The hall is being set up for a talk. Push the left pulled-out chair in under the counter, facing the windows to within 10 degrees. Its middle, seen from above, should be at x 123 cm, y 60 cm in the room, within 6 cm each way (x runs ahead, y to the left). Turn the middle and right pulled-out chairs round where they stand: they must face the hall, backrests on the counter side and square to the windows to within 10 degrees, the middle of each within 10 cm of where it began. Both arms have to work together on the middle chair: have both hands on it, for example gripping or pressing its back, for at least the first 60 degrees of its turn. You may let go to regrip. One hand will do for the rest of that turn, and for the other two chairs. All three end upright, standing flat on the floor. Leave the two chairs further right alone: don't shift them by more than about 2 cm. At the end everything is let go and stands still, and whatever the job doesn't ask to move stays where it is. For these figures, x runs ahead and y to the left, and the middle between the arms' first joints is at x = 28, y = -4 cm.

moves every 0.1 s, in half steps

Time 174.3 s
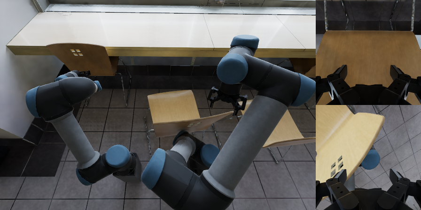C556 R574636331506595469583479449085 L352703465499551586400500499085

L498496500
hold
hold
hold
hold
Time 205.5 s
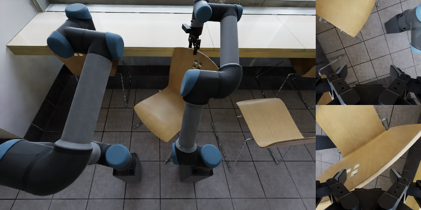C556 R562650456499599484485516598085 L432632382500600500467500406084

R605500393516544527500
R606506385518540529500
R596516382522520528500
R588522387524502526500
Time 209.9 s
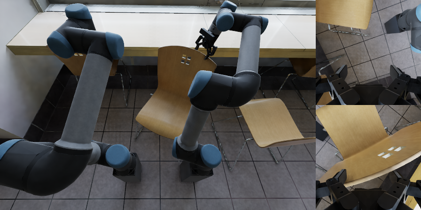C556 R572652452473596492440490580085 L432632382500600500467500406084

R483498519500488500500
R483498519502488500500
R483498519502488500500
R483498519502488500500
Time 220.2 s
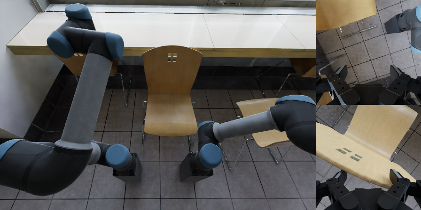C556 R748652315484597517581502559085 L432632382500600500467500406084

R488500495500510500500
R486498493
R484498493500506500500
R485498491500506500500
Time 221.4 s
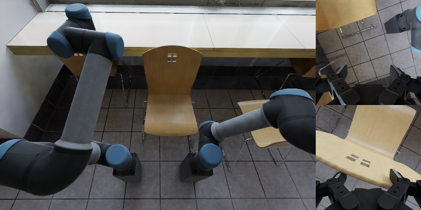C556 R738652311487597520588502547085 L432632382500600500467500406084

R467498484500514502500
R465498486500514502500
R465498486500514500500
R467498488500514500500
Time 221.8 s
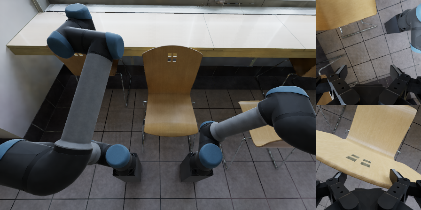C556 R732652308488597520592503540085 L432632382500600500467500406084

R467498490500514500500
R467498490502514500500
R464498492500514500500
R464498492500514500500
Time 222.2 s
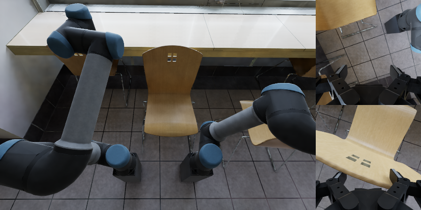C556 R726652307490597521594503533085 L432632382500600500467500406084

R466498494500514500500
R466498492500514500500
R468498494502514500500
R468498496500514500500
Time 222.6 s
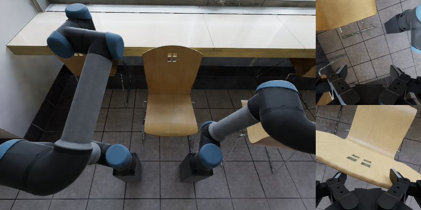C556 R721652306491597522597503525085 L432632382500600500467500406084

R468498496500514500500
R466498498500514500500
R468498496502514500500
R468498498502514500500
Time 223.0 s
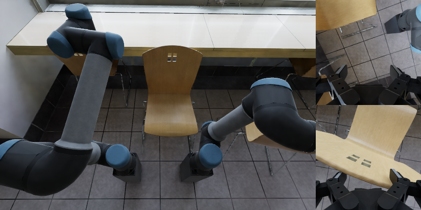C556 R715652305493597523598503518085 L432632382500600500467500406084

R470498498500516500500
R468498502500516500500
R470498502500514500500
R470498502500514500500
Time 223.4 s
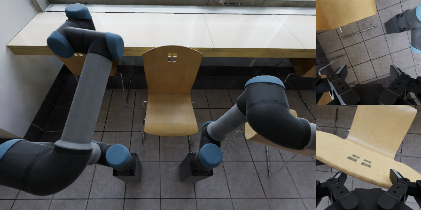C556 R710652305495597523599503510085 L432632382500600500467500406084

R472498502500514498500
R472498504500514498500
R472498506502514498500
R472498506502514500500
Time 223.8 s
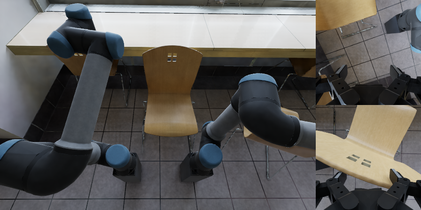C556 R705652306497597523600502502085 L432632382500600500467500406084

R472498506502516500500
R472498506500514500500
R472498506500514500500
R473498508500514500500
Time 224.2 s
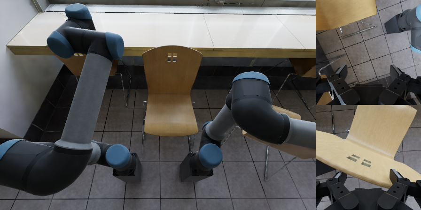C556 R700652307499597523600503494085 L432632382500600500467500406084

R473498508500514500500
R473498508500514500500
R473498508500514500500
R473498510502514500500
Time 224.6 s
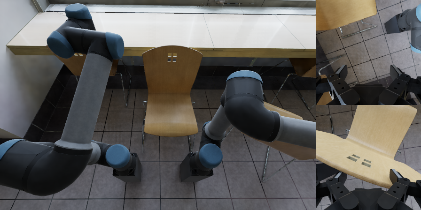C556 R695651309500597523599503486085 L432632382500600500467500406084

R473498510502514498500
R473498512500514498500
R473500512500516500500
R475500512500514500500
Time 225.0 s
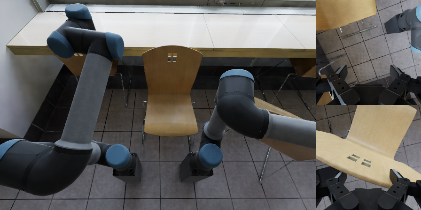C556 R690651311503597523597503478085 L432632382500600500467500406084

R475500512502514500500
R500500500500500500500
R500500500
R521498489500494500500
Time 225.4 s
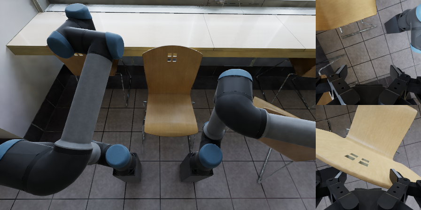C556 R690651311503597523597503477085 L432632382500600500467500406084

R508498497
R508500497
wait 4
R498498504500502500500
R494498506
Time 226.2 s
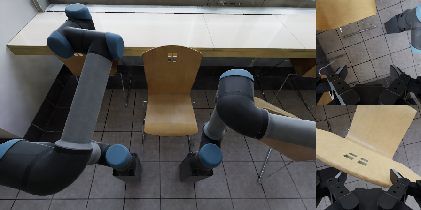C556 R691651310503597523597503476085 L432632382500600500467500406084

R487498509500506500500
R485498511500508500500
R481500513500510500500
R481500515500508500500
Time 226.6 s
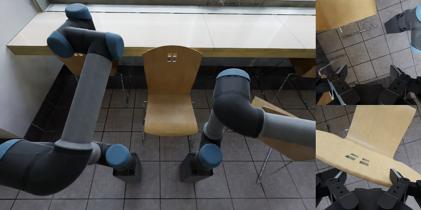C556 R688651312504597523596503472085 L432632382500600500467500406084

R479498515500510500500
R479498517500510500500
R477500517500512500500
R477500517500510500500
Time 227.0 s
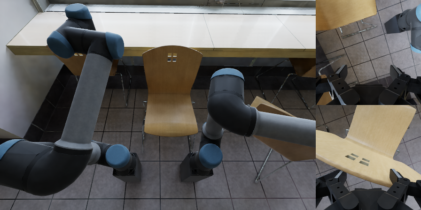C556 R685651314505597522594503466085 L432632382500600500467500406084

R477500519500512500500
R477500519500512500500
R477498519500512500500
R479498519500512500500
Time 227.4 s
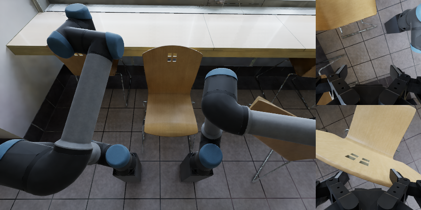C556 R681651317506597522592503460085 L432632382500600500467500406084

R479500519500512500500
R479500519500512498500
R479500519500512500500
R481498519502512500500
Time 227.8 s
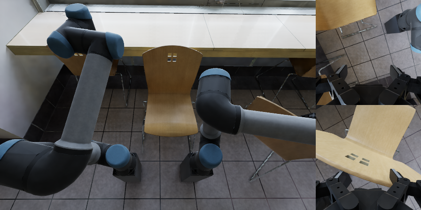C556 R678650320508597521588503453085 L432632382500600500467500406084

R481500519502512500500
R481500519500512500500
R481500519500512500500
R481500519500512500500
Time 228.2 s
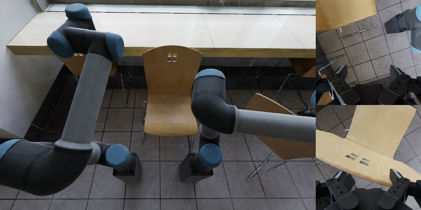C556 R675650324509597521585503447085 L432632382500600500467500406084

R481500519500512500500
R481500519500512500500
R483500519500512500500
R483500519500510498500
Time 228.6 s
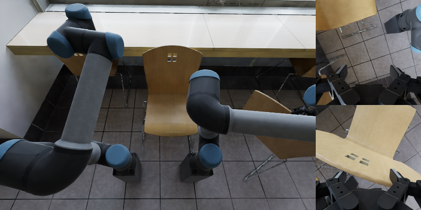C556 R672650327511597520581503442085 L432632382500600500467500406084

R483500521500510500500
R483500519500512500500
R483500521500512500500
R483500519500512500500
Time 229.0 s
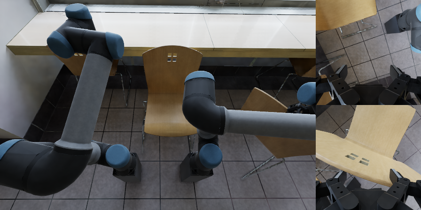C556 R669650330512597519577503437085 L432632382500600500467500406084

R485500521500512500500
R485500519500512500500
R485500521500512500500
R485500519500512500500
